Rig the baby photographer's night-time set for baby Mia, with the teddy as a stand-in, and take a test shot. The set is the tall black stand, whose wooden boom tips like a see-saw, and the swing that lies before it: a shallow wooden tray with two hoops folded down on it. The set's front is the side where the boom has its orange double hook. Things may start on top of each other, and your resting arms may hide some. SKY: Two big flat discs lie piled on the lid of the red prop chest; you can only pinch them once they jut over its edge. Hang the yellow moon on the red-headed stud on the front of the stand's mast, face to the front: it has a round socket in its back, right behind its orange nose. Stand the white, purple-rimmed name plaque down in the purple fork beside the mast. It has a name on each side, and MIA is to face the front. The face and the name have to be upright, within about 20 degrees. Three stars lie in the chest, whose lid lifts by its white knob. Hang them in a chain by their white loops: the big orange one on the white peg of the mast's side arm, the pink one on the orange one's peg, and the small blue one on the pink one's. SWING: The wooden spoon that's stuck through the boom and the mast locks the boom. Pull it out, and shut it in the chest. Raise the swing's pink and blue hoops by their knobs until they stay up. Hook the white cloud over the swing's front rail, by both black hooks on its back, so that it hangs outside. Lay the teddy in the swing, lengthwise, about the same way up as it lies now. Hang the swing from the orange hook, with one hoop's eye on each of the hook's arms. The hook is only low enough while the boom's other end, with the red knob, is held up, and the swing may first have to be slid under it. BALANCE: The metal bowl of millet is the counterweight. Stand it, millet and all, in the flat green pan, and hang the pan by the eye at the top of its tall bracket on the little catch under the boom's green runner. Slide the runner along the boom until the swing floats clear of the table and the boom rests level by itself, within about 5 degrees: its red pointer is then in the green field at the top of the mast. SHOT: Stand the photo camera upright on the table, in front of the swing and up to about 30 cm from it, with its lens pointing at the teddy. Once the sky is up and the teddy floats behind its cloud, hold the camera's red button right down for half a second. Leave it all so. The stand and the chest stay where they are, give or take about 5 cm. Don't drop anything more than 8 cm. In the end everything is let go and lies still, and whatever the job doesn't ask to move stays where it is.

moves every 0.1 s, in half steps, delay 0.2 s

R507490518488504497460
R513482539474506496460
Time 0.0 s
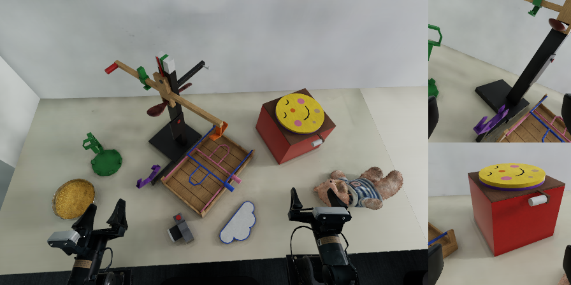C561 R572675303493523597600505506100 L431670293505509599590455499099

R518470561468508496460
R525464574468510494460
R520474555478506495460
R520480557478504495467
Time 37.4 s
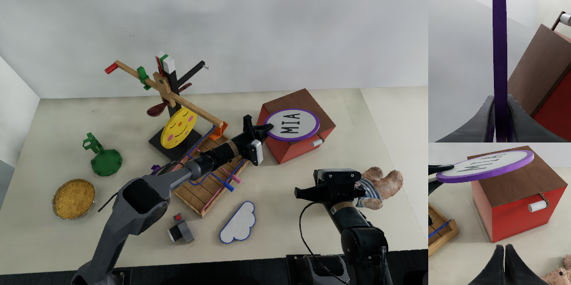C561 R571657311494554584600500507000 L546672356588495547525590463007

L502460446474502476494
L498458444472502476494
L498456444472500476494
L496456444472500476494
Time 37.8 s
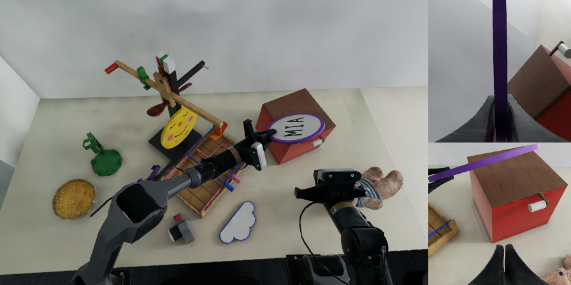C561 R571657311494554584600500507000 L547668348588494548533580450007

L492456441468500474494
L488456439466500474494
L482454437462500473494
L478452436460502471494
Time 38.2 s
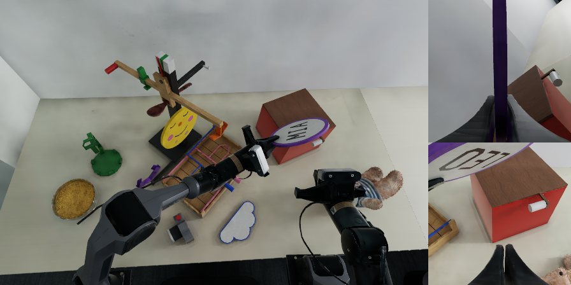C561 R571657311494554584600500507000 L546663339587492550542566438007

L470450434456502471494
L466452434454500471494
L454448431448500470494
L447446428444500468494
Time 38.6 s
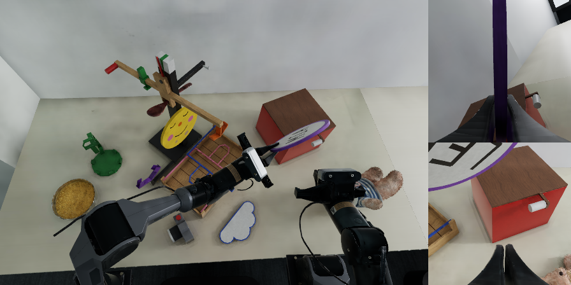C561 R571657311494554584600500507000 L543655328585491552550544425007

L432444431440502464494
L422442435438502462494
L412444442436500462494
L407448448436500462494
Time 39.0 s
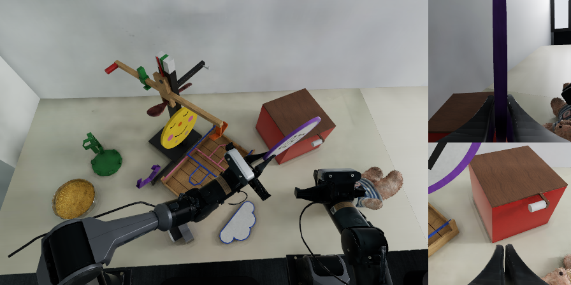C561 R571657311494554584600500507000 L535645316583492555555509417007

L403454455437498460494
L398458459437498460494
L400464465440498462494
L404470472444498464494
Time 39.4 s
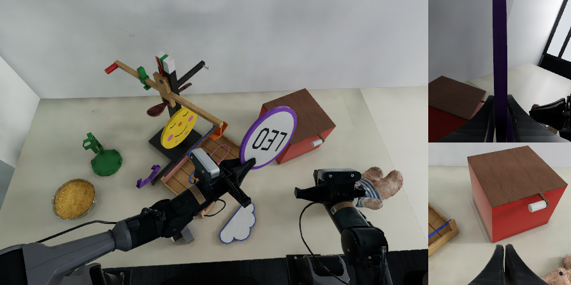C561 R571657311494554584600500507000 L519633308581493559554467423007

L437486484465498478494
L466498494483498489494
L488506499
L494508500
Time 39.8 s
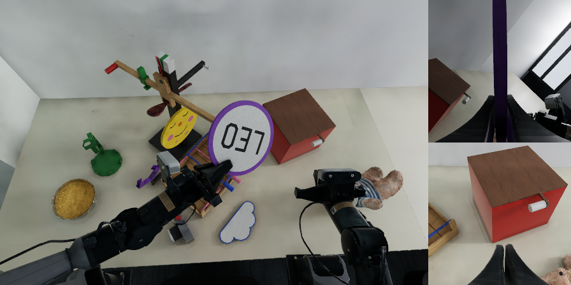C561 R571657311494554584600500507000 L507626303579495561545438436007

L494506500
L494506500
L494504500
L496500502
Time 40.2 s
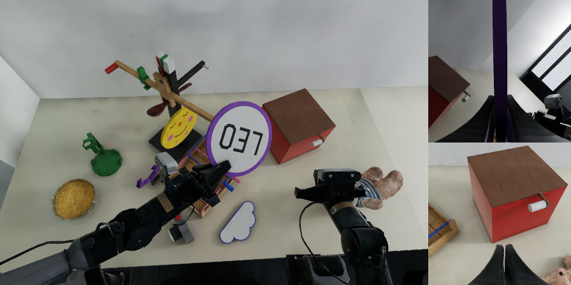C561 R571657311494554584600500507000 L506627303579495562545436438007

hold
L476492496491498491494
L456486491477496482494
L443482490469496478494
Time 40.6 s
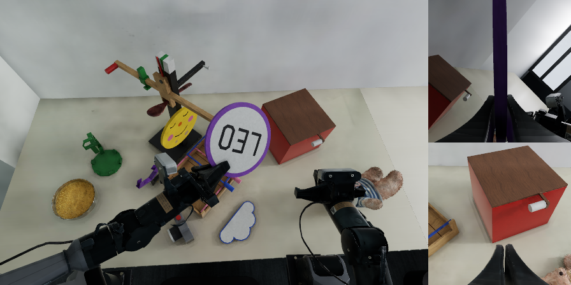C561 R571657311494554584600500507000 L505627303578496562545436438007

L443486490463496478494
L449494491467498480494
L456500491469498482494
L460502493471498482494
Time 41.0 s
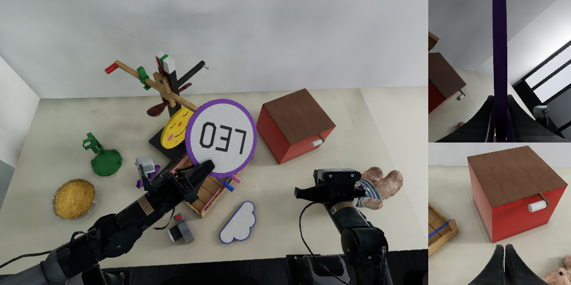C561 R571657311494554584600500507000 L496623302576495565538423450007

L460502493473496484494
L460502495473496484494
L462504495473496484494
L464506496473496484494
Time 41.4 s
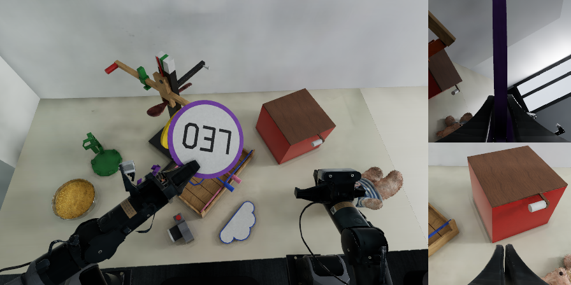C561 R571657311494554584600500507000 L488622301574497567531413463007

L466508496471494484494
L466508496471494484494
L466510496471494484494
L468512496473494484494
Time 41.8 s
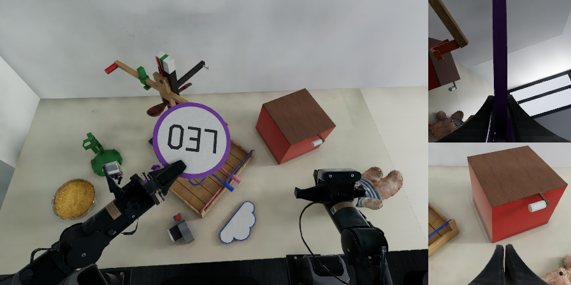C561 R571657311494554584600500507000 L482621300571500570523406476007

L470514498473492486494
L472516498471492486494
L472518498471492488494
L472518500473490488494
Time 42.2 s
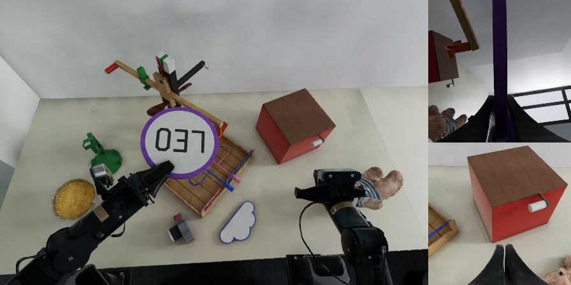C561 R571657311494554584600500507000 L476621300568504573514401492007

L472520502473488488494
L472520502471488488494
L472524504471488488494
L470526504467486486494
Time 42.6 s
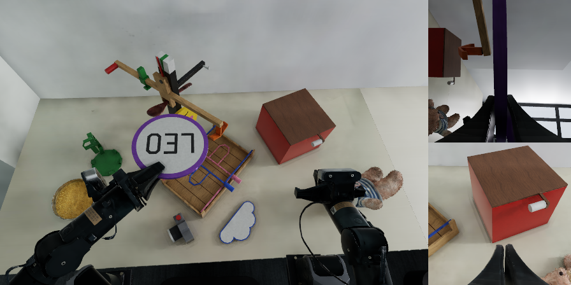C561 R571657311494554584600500507000 L471623300564510576506400508007

L470526506465484486494
L467530508461482483494
L465532510459482481494
L463534514455478479494
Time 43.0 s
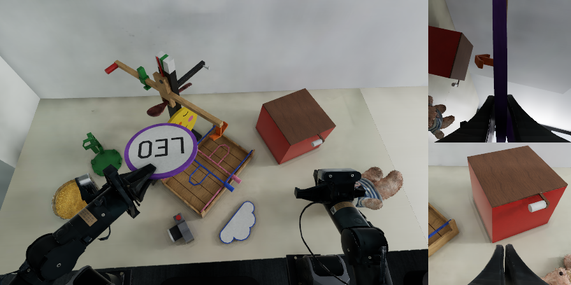C561 R571657311494554584600500507000 L465628302559519579496404527007

L463536514452476475494
L465542518446474472494
L466552522442472472494
L468560528438470470494
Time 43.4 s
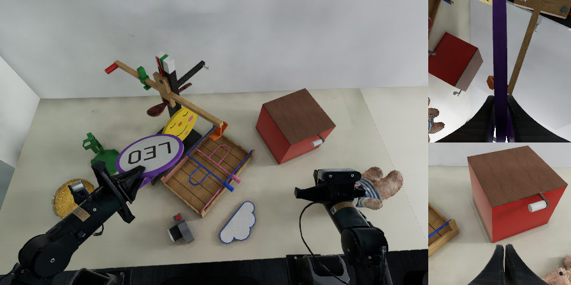C561 R571657311494554584600500507000 L458633304550533580480414547007

L466562532438470468494
L468560536440470468494
L471556538444472468494
L475552540450474469494
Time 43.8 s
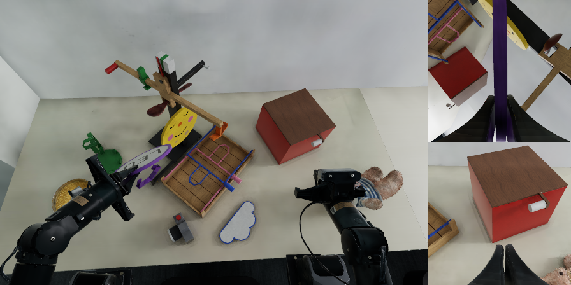C561 R571657311494554584600500507000 L451643309542552575458438566007

L475550540452474467494
L477548543456474467494
L477548543456476467494
L479546543458476469494
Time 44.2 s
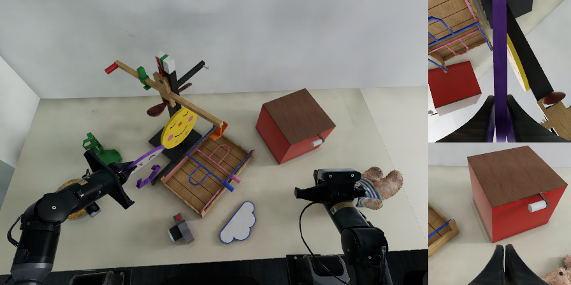C561 R571657311494554584600500507000 L445652317540565565439466572007

L479546541458478471494
L488526525471486478494
L497512512485492487494
L504502504492498493494
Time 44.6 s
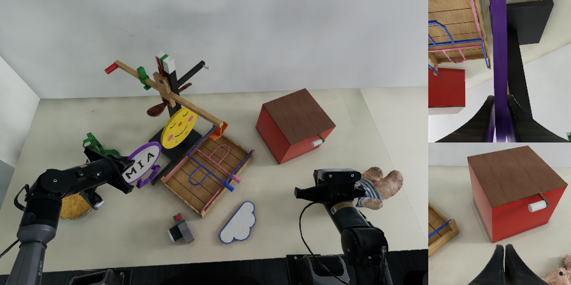C561 R571657311494554584600500507000 L441661324542572555426493567007

L506500502496500496494
L506500502496500496494
L504500500496500496494
hold
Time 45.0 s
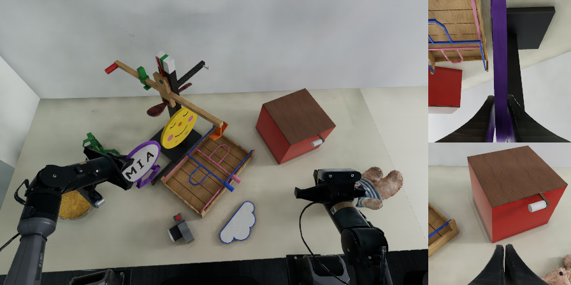C561 R571657311494554584600500507000 L440662325543573554424496565007

hold
hold
hold
hold
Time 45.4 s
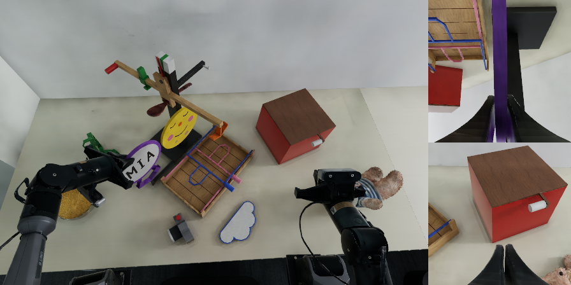C561 R571657311494554584600500507000 L440662326543573553424498565007

hold
L500506502
L500510502
L500514502498502500494
L500520500
L500518498
L500514498
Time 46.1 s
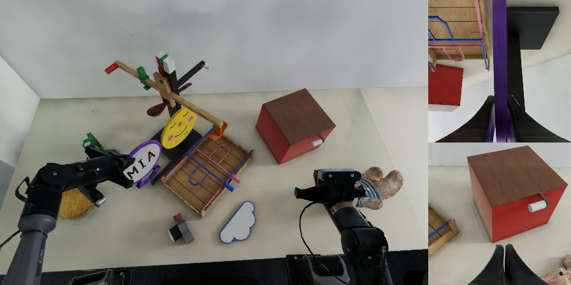C561 R571657311494554584600500507000 L441662326545573552424500565007

L498512498
L498510498
L498510498
L498510496
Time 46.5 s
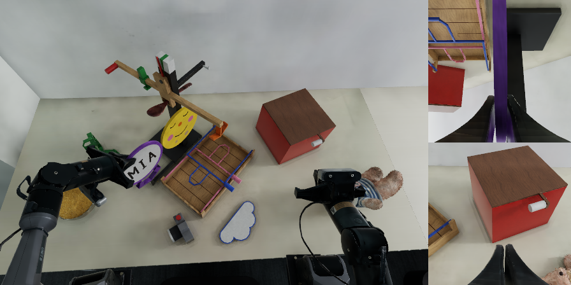C561 R571657311494554584600500507000 L441663326545573552424500566007

L498514498
L498516500
L498514502
L498516502
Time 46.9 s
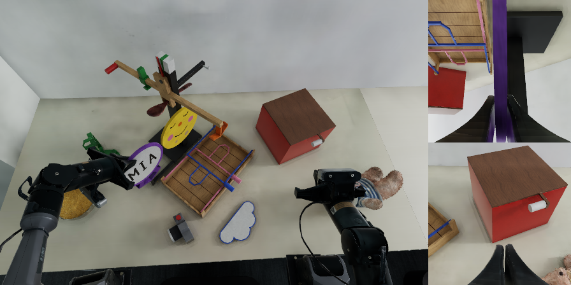C561 R571657311494554584600500507000 L441665326545573551425500566007

L498520500
L500500500
L500500500500500500494
hold
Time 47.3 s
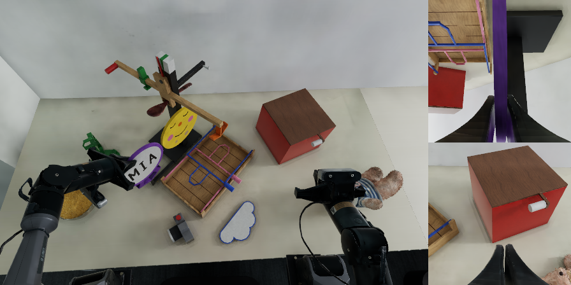C561 R571657311494554584600500507000 L441665326545573552425500566007

hold
L500494500
L500486500
L500488500
L500488500
L500492500
L500492500
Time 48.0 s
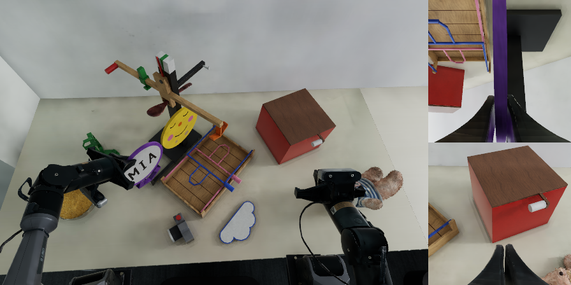C561 R571657311494554584600500507000 L441664326545572552424500565007

L500492500
L500492500
L500494498
hold
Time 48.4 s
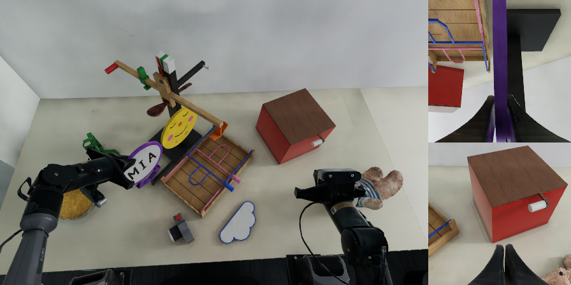C561 R571657311494554584600500507000 L440664326545572552424500565007

hold
hold
hold
L500504502500500502494
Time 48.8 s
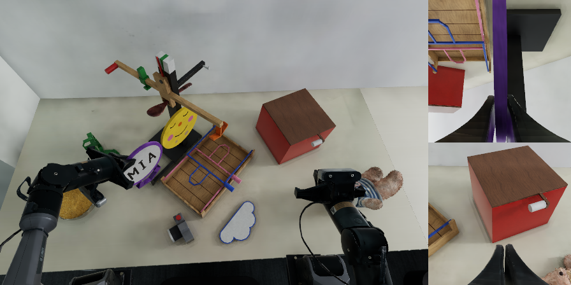C561 R571657311494554584600500507000 L440664326545573552425500566007

L498510504500500504494
L498508504
L500506504
L500506504
L500506504
L500506504
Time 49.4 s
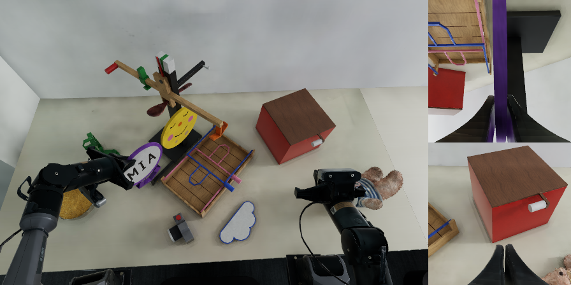C561 R571657311494554584600500507000 L441664326545573551425499566007

L500506504
L500510504
L500516502
L500518500
L502522498
L504522498
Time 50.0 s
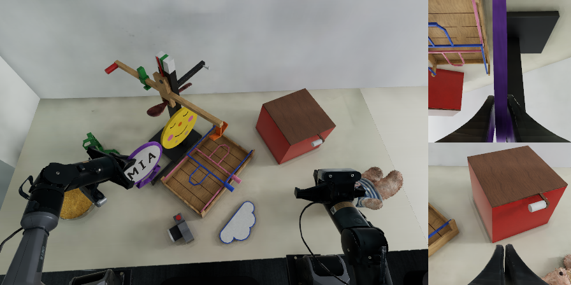C561 R571657311494554584600500507000 L440665326544574552425499566007

L502520498
L502520498
L502522498
L502520498
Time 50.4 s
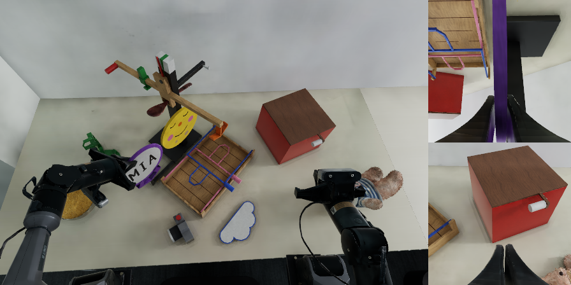C561 R571657311494554584600500507000 L440668326544574551425499566007

L502522498
L502522498
L502520498
L502514498
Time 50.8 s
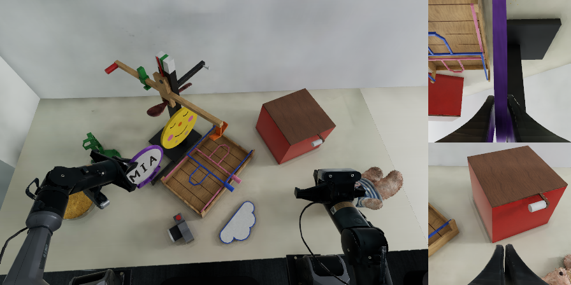C561 R571657311494554584600500507000 L440670326544574551425499566007

L502510498
L502508498
L502506498
L502506498
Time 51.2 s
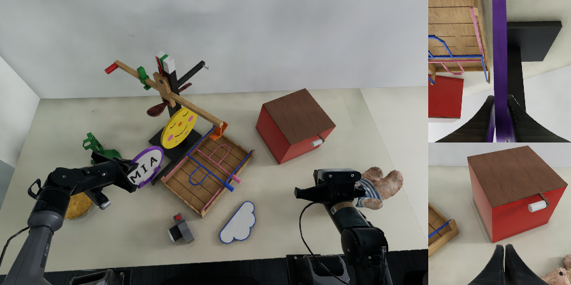C561 R571657311494554584600500507000 L440672326544574551425499566007

L502506498
L502506498
L500500500
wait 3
R503510512505512514540 L500500500500500500518
R508520525510522529540 L500500500500500500518
R513530539515532545528 L500500500500500500513
R515538545517536551508
R519538545518538557500 L487480483
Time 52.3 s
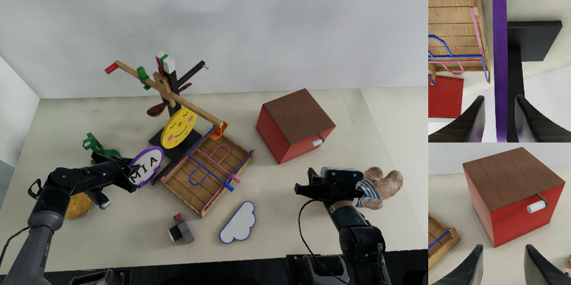C561 R572658313495551586600510500036 L440672326544574551425499566023

R519536545520538559500 L472458466
R521536544520536559500 L465444452507510513500
R521536542520536561500 L466440446512520527500
R523538540522534564500 L469450450519530543500
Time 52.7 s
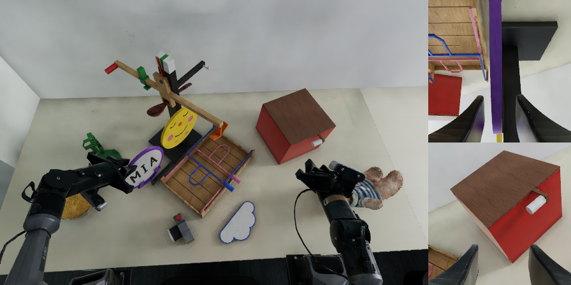C561 R575665321499542591590540482040 L438669324544573552424499565024

R525538540522534564500 L473460454524536554500
R527538540522530564500 L475468460526540560500
R527538540520526563500 L474472464526542562500
R527540542520522561500 L474478470526542562500
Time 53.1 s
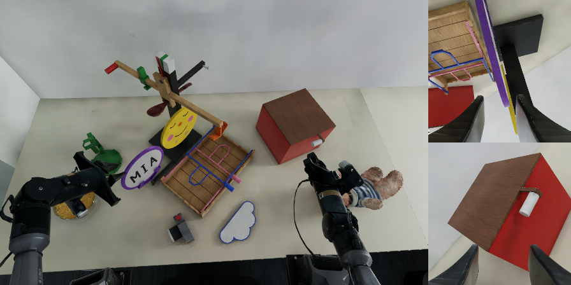C561 R579672328506533594564571471040 L434661317536576554438476575024

R529544544518522559500 L476482474526542562500
R529542542517518551500 L477486478524544562500
R530538538515514543500 L477488480524544562500
R516522523512508525500 L477492484524542562500
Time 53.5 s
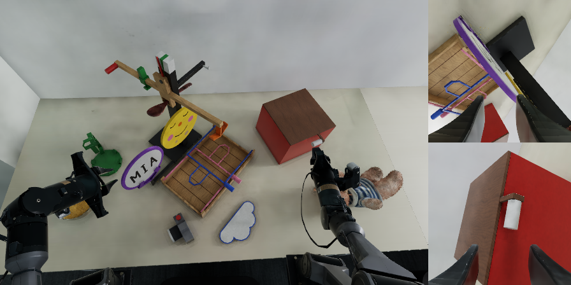C561 R585681336511528595531590470040 L432658312525578557469450581024

R505504512509502513500 L477494486524542564500
R500494504506500502500 L479498489522542564500
R498494502 L477498490522542564500
R496498500 L477498490522542564500
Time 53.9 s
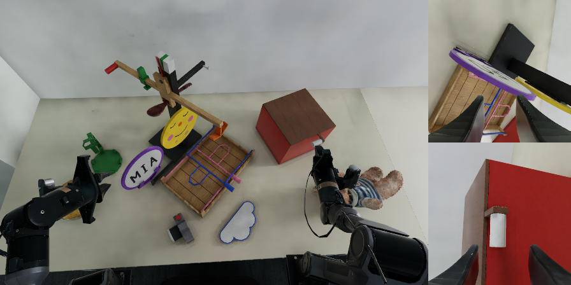C561 R588685339513525596516595473040 L430657309514577562508437577024

R496498500 L478498493522544564500
L478496493520544563500
L478496495520542565500
L480496495520542565500
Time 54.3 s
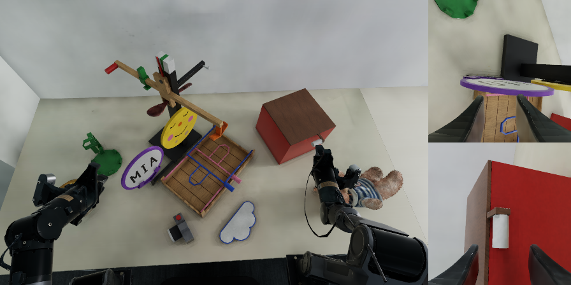C561 R588685340513524596516595474040 L428658306506573568547438563024

L480496495520542565500
L480494495520540565500
L482494495520540565500
L484492497520540567500
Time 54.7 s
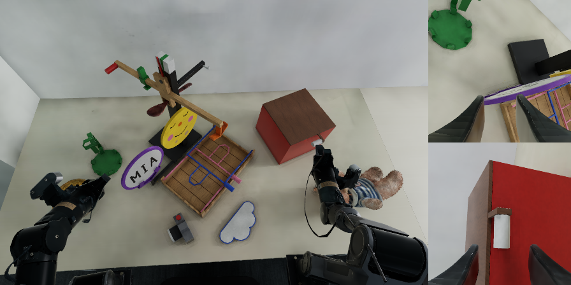C561 R588684340513524596516595474040 L426660305500568574578454542024

L484492497520540567500
L486490497518536563500
L488490499516534559500
L490492499511520539500
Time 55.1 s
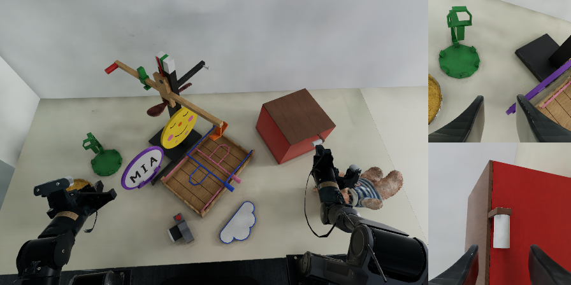C561 R588685340513524596516595474040 L424660303496559580597483518024

L494490500509510523500
L496490500507504509500
L496490502506500504500
L496492502506500502500
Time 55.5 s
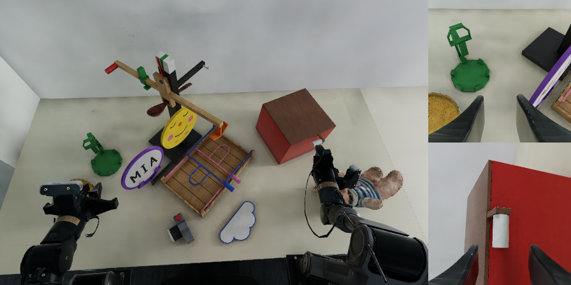C561 R588685340513524596516595474040 L423661302494555583600501506024

L496492500
L496494500
L498496500
hold
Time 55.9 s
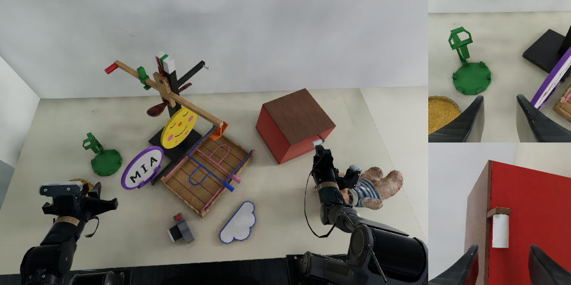C561 R588685339513524596516595474040 L423660302494554584600503505024

hold
hold
R503504520
R504508536
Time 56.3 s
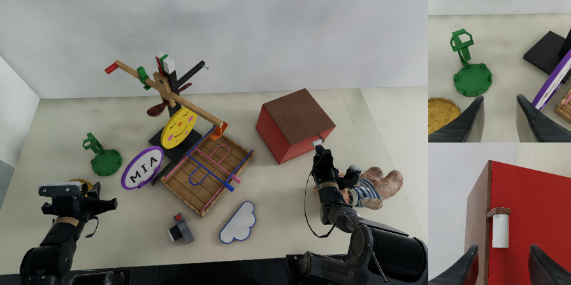C561 R588685339513524596516595474040 L423660302494553585600503505024

R505506544
R506498534
R504496530
R504496530
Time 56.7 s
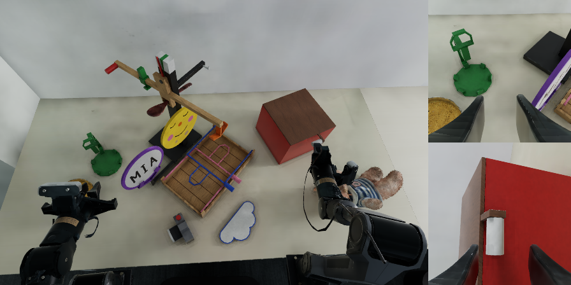C561 R588687344513526596516595473040 L423660302494553585600503505024

R504496530
R504496526
R504496524
R502496524
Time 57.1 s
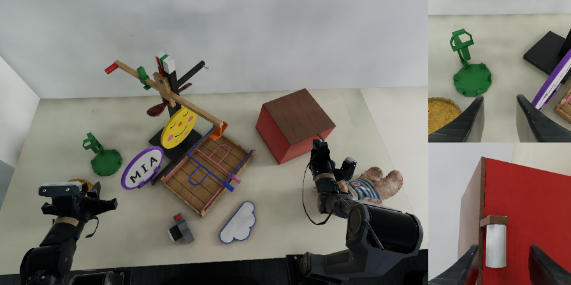C561 R588688347513526596516595473040 L423660302494553585600503505024

R502496524
R503494520
R503492516
R503490512
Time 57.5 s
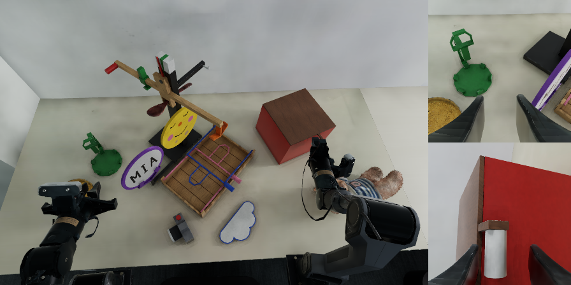C561 R589689350513526596516595472040 L423660302494553585600503505024

R501492508
R502492506
R502492506
R502492506
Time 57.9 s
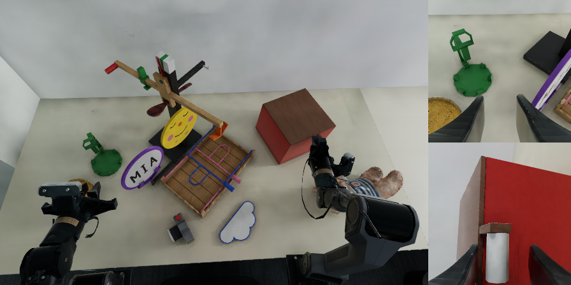C561 R589689351513525596516595473040 L423660302494553585600503505024

R502492506
R502496504
hold
hold
hold
